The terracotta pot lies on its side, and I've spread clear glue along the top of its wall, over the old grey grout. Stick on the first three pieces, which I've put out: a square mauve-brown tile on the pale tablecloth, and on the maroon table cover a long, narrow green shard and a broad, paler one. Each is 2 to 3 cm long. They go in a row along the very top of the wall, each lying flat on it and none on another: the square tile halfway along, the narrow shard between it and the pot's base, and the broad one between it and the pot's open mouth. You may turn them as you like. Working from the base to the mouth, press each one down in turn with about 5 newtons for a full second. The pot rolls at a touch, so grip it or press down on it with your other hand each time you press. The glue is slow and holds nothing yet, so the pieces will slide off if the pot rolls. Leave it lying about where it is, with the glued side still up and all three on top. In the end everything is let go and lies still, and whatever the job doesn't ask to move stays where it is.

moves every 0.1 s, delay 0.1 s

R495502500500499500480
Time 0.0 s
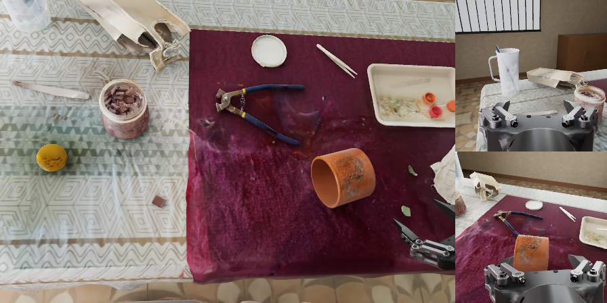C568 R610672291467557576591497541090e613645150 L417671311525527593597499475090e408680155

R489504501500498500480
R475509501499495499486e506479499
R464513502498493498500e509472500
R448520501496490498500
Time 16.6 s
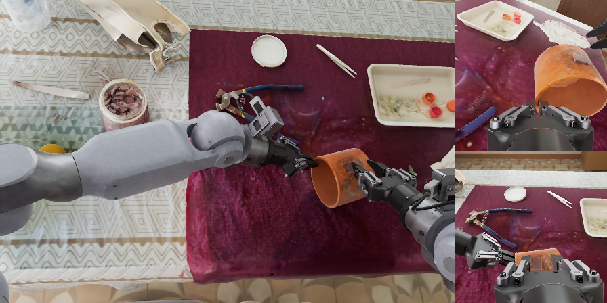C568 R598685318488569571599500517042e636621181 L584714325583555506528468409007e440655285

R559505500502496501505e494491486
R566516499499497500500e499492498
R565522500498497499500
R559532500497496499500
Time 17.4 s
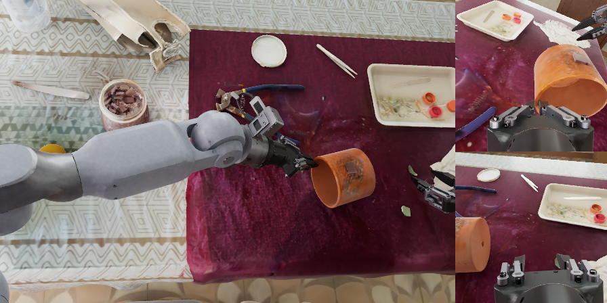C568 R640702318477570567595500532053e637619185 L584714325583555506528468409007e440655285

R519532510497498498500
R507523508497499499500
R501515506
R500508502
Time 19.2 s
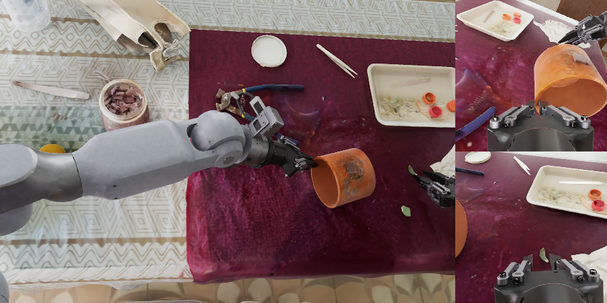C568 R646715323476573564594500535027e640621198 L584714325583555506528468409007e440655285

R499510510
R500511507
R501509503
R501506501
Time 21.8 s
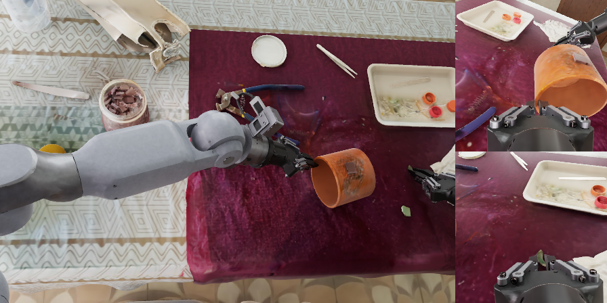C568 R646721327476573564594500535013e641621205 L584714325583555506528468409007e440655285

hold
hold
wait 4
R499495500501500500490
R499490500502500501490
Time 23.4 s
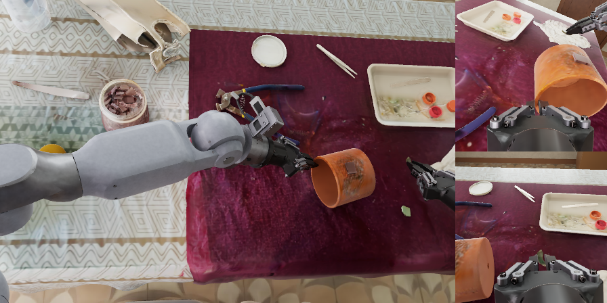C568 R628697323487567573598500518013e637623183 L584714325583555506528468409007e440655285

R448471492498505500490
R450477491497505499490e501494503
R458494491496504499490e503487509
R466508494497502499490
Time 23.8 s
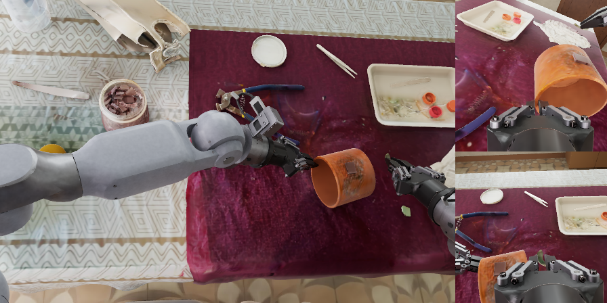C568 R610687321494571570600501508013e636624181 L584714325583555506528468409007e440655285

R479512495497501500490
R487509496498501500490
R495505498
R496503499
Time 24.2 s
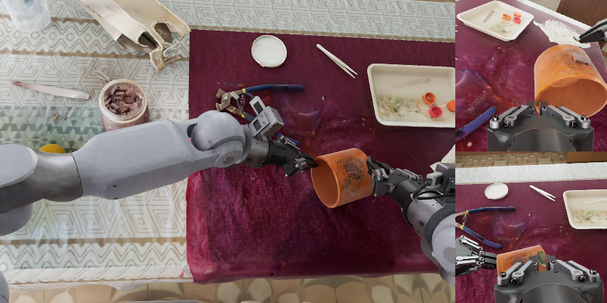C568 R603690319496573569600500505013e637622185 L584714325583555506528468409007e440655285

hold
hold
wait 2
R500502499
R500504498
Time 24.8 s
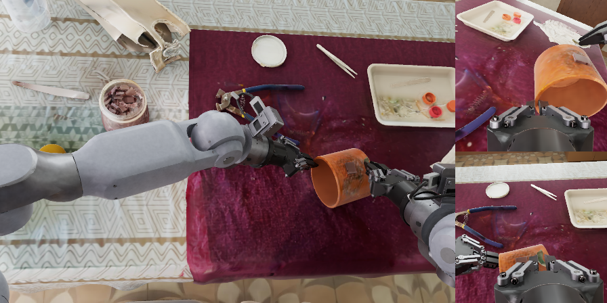C568 R602691319496573568600500505013e637622185 L584714325583555506528468409007e440655285

R500504498
R500504499
R501504499
R501504499
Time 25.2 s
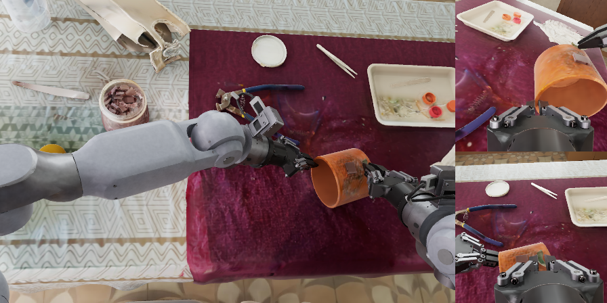C568 R602692319496573568600500506013e637621185 L584714325583555506528468409007e440655285

R501503500
R501502500
R500502500
R500502500
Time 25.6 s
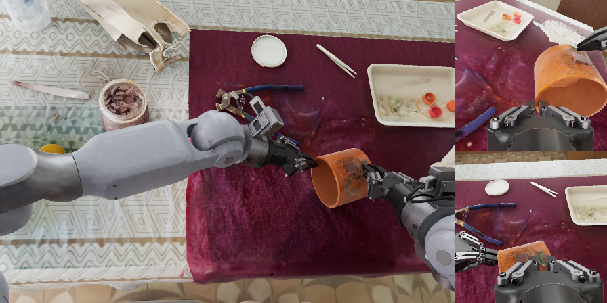C568 R602693319496573568600500505013e637621185 L584714325583555506528468409007e440655285

R500502500
R500503500
R500503500
R501504499
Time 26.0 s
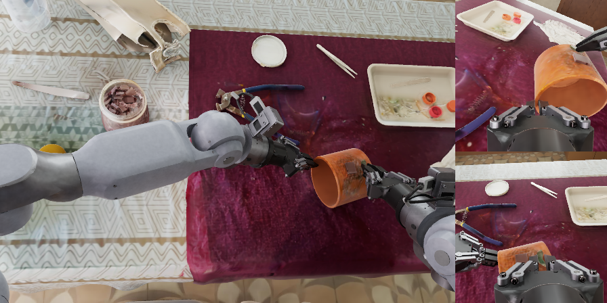C568 R602693319496573569600500505013e637621185 L584714325583555506528468409007e440655285

R500500500
hold
hold
hold
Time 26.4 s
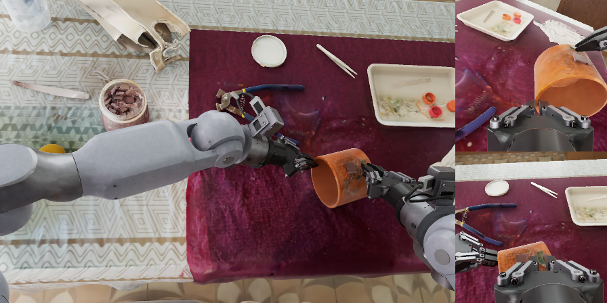C568 R602693319496573569600500505013e637621186 L584714325583555506528468409007e440655285

R500500500501500500514
R500500500501500500505
hold
hold
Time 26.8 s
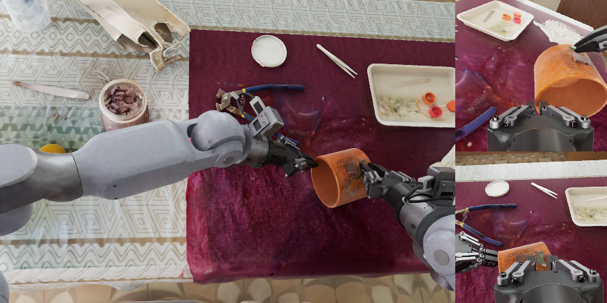C568 R601693319496572569600500506019e637621186 L584714325583555506528468409007e440655285

hold
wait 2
R500496500
R500492500
R500492500
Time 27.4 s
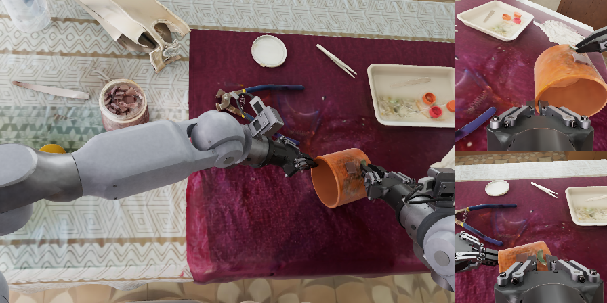C568 R601693319496573569600500506017e637621185 L584714325583555506528468409007e440655285

R500495499
R500498499500500500483
R500498500500500500483
R500498501500500500492
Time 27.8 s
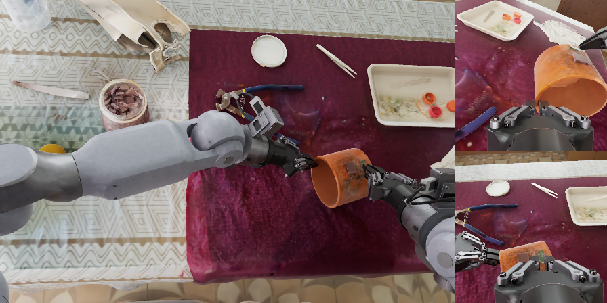C568 R601692318496573569600500506005e637621184 L584714325583555506528468409007e440655285

R500498501
R501498502
R501498502
R500498501
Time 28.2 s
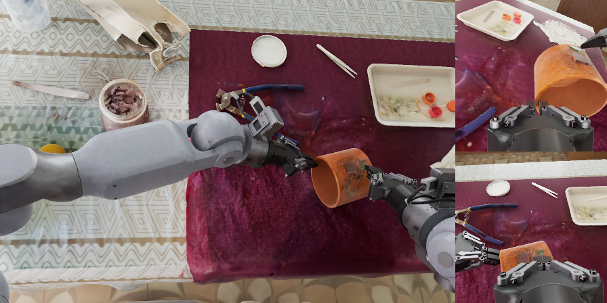C568 R601692318496573568600500506000e637621184 L584714325583555506528468409007e440655285

hold
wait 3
R500501500
R500504500
R500505500
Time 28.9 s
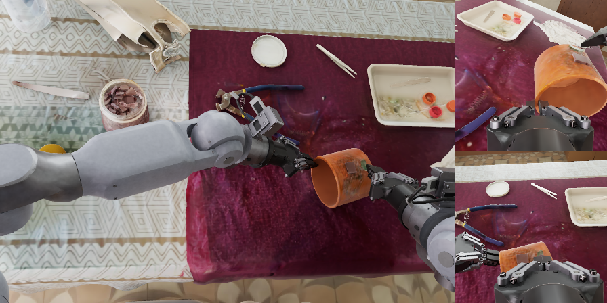C568 R601691318496572569600500506000e637621184 L584714325583555506528468409007e440655285

R500507499
R500506500
R500506499
R501506499
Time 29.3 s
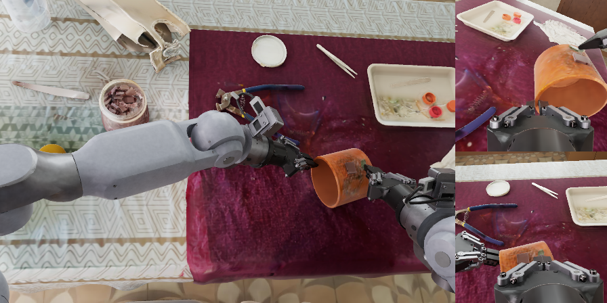C568 R601693319496572569600500506000e637621185 L584714325583555506528468409007e440655285

R501507499
R501506498
R501506497
R501506497
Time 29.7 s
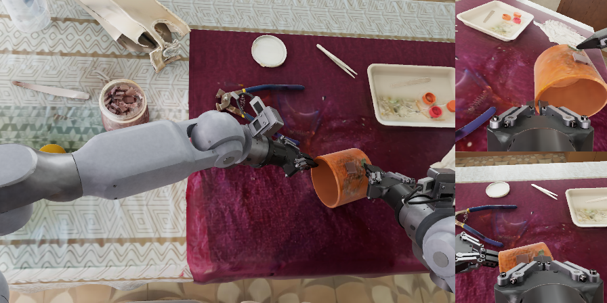C568 R601693319496572570600500506000e637621185 L584714325583555506528468409007e440655285

R500506497
R500506496
R500506496
R500505496
R501505496
R501505496
R500504496
R500504496
R501504496
R501504496
R500504497
R500504497
R501504496
R500503496
R500503497
R501503497
R501503497
R500503497
R500503497
R500500497
R500497497
R499494497
R497491498
R488492496
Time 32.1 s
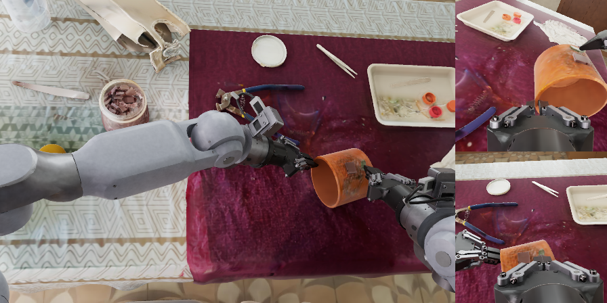C568 R601692318496573568600500506000e637621185 L584714326583555506528468409007e440655285

R479495493
R481499494
R488503497
R496503499
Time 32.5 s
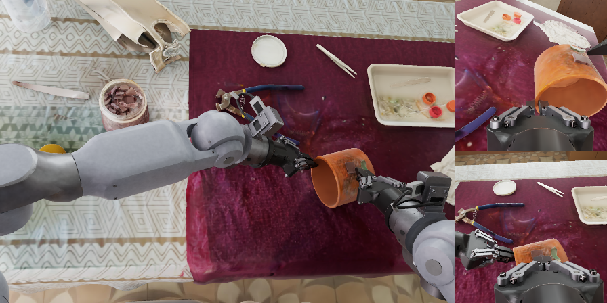C568 R595691316496573569600500505000e637621185 L584714326583555506528468409007e440655285

R498501499
hold
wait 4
R500502500
R501503500
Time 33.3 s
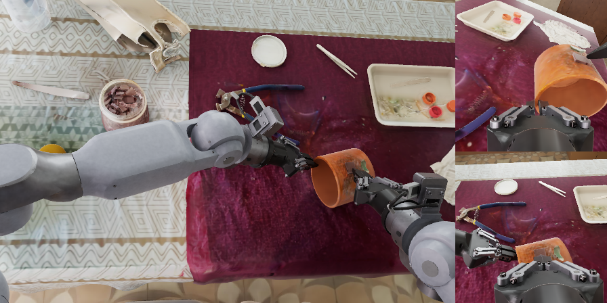C568 R594692316496573569600500506000e637621185 L584714326583555506528468409007e440655285

R500505500
R500505500
R501505499
R501505497
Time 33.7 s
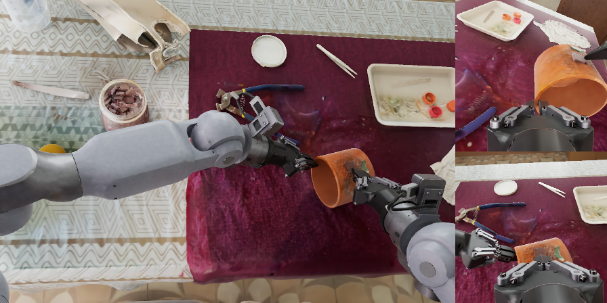C568 R594692316496572569600500505000e637621185 L584714326583555506528468409007e440655285

R502505497
R502505497
R501504497
R501504496
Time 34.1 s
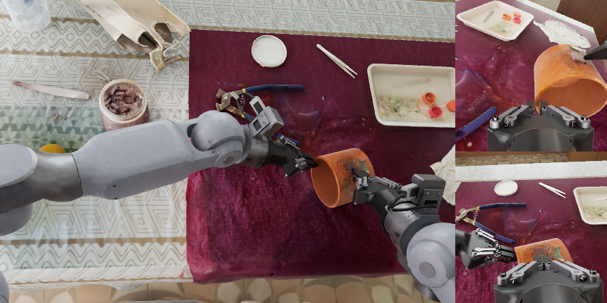C568 R594693316496572570600500506000e637621185 L584714326583555506528468409007e440655285

R502504496
R502504497
R501504497
R501504497
R501504497
R501503498
R501503498
R501503497
R501502497
R501502498
R501502498
R500501498
R500501498
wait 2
R500500498
R500500498
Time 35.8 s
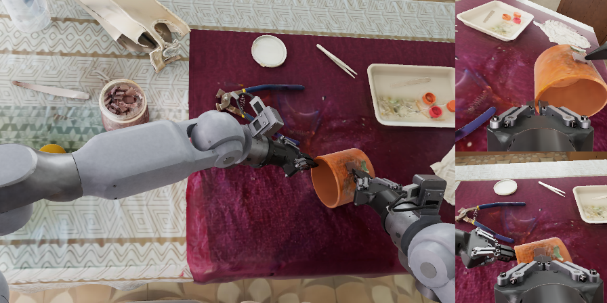C568 R594693316496572569600500506000e637621185 L584714325583555506528468409007e440655285

hold
hold
hold
R500500499
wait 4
R500495499
R500491499
R502487501502500500500
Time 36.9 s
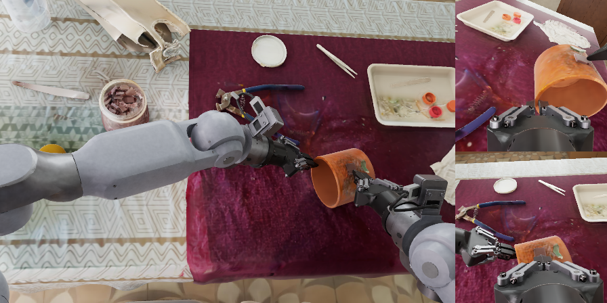C568 R594692315496573568600500506000e637621184 L584714325583555506528468409007e440655285

R503483502504499500500
R516484496505496500540
R528485492507494500540e484490459
R547493485506493500540e480486456
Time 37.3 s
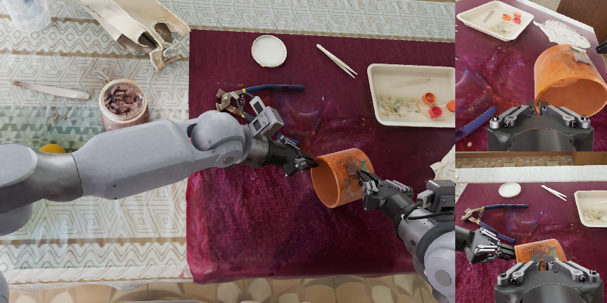C568 R597688313492570571599501511018e634621177 L584714325583555506528468409007e440655285

R555500480504491500526
R562509479502491500513
R559516480500491499506
R556526480498491498500e501506501
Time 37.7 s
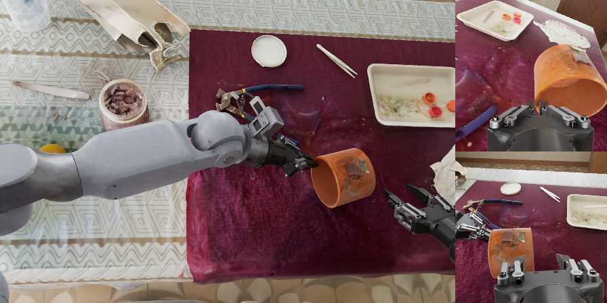C568 R614688306481566572597500525053e628616164 L584714325583555506528468409007e440655285

R553531481497490498500e505514507
R546533488498491499500
R541536491498491499500
R528534497497492498500
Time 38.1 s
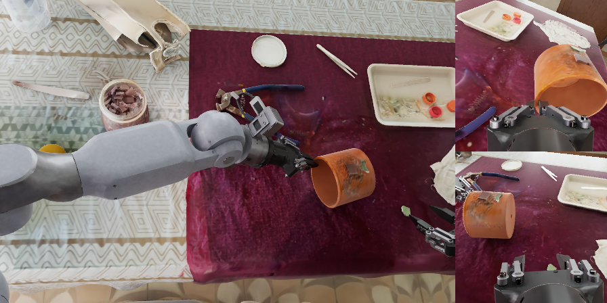C568 R635703297470569565591500542054e630619168 L584714325583555506528468409007e440655285

R519531503497495498500e511512523
R506519507499496499500e507514515
R501509509500497499500
R498502507
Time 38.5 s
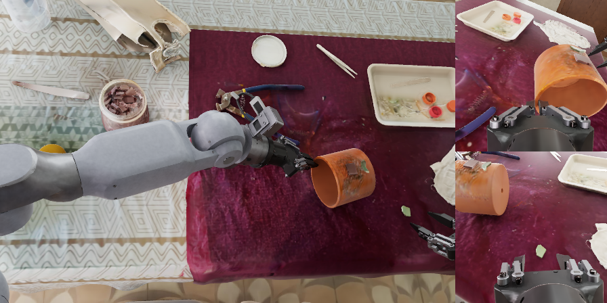C568 R641714296467573560588500548054e634621176 L584714325583555506528468409007e440655285

R498499504
R500497503
R500497503
R500497503
R500498503
R500498502
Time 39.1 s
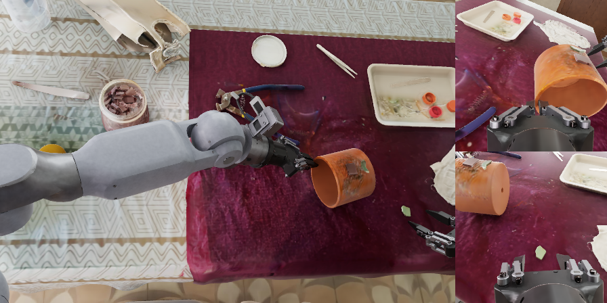C568 R641715297466573560587500549054e635622178 L584714325583555506528468409007e440655285

hold
hold
hold
hold
R499500501500503500479
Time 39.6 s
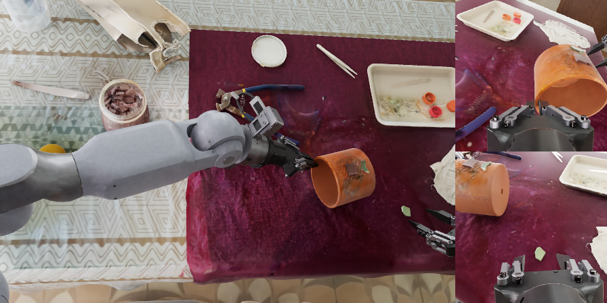C568 R641714298466573560587499549054e635622178 L584714325583555506528468409007e440655285

R499501501500505500479
R498502502500510501485
R498503503500515501500
R493505505500519501500
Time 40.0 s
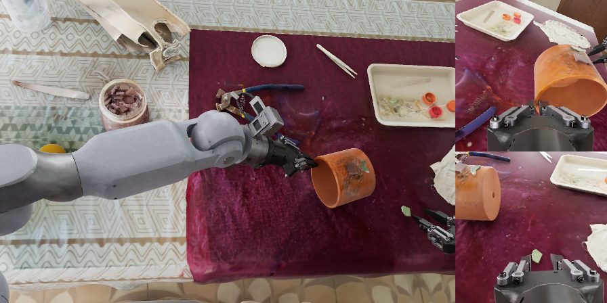C568 R641714299472573563591499542034e634622176 L584714325583555506528468409007e440655285

R491506507500521501500
R488508506500517501500
R489509505500514501500
R493510503500509501500
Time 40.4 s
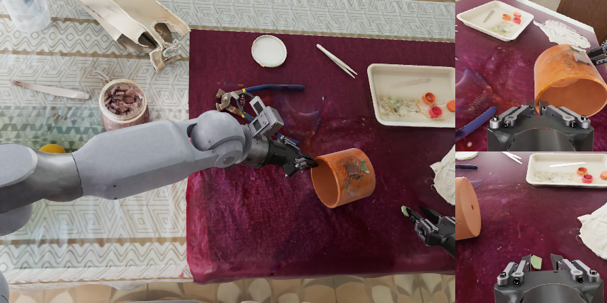C568 R640717303493572569599499511034e631625171 L584714325583555506528468409007e440655285

R495509501500505501500
R498506499
R497502499
hold
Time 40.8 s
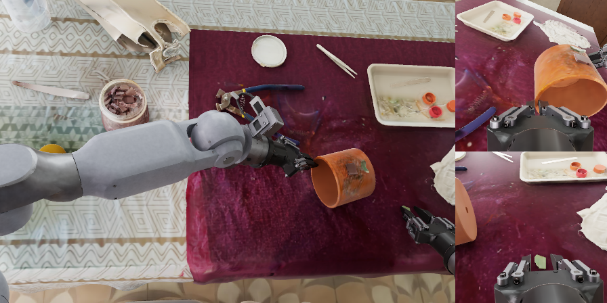C568 R639719303497572569600500504034e631627170 L584714325583555506528468409007e440655285

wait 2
R500503498499500500500
R500504497
R500505496498500500500
R500505496
R500504498
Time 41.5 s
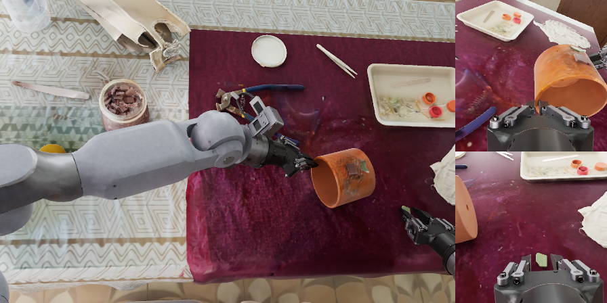C568 R638720303497573569600500504034e631627171 L584714325583555506528468409007e440655285

R500504499e503492505
R501503499e503491505
R502503498
R502503498
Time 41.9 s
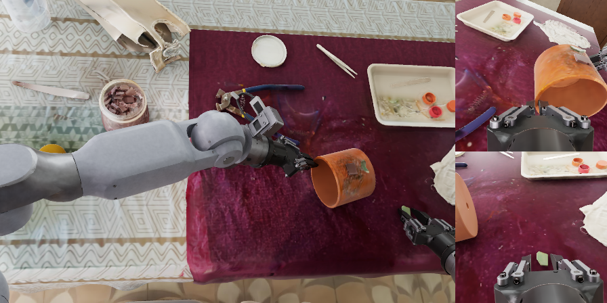C568 R638721303497573568600500505034e632625172 L584714325583555506528468409007e440655285

R501504499
R500505499
R500500500
R500500500500500500500
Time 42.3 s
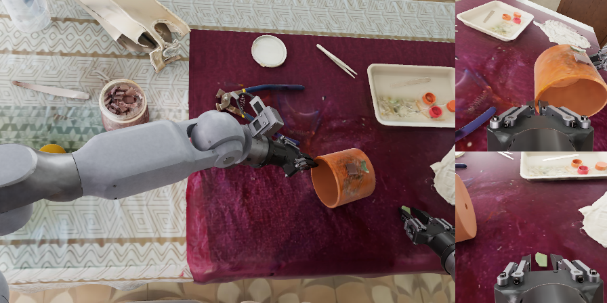C568 R638721303497573569600500504033e632625172 L584714325583555506528468409007e440655285

hold
hold
R500501499500500500481
R500501499500500500481
